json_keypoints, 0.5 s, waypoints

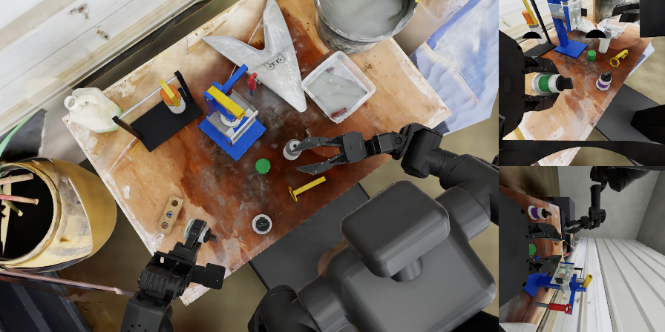R 274 -15 182, 38 92 0, 92 -38 8, 40. L 269 314 114, 30 -41 -86, -56 66 -50, 46. Camera 226 175 1210, 10 -7 -99, -57 -82 0
{"right": {"points": [228.6, -126.4, 182.0, 246.4, -3.9, 179.6, 302.1, -26.9, 184.1]}, "left": {"points": [233.2, 362.6, 217.3, 250.8, 335.5, 97.1, 287.7, 292.4, 130.2]}}

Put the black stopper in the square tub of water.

{"right": {"points": [228.5, -126.2, 182.2, 246.6, -3.9, 179.7, 301.7, -26.5, 184.2]}, "left": {"points": [254.5, 311.1, 204.9, 290.7, 232.7, 120.9, 306.5, 229.3, 133.4]}}
